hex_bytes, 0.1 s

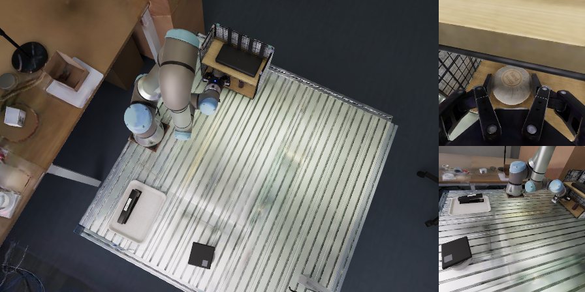R 4 1381 758, 16 51 84, 98 0 -19, 60. Camera 1419, 0 97 25, 100 0 0

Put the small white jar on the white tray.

80B806770800800800C4F
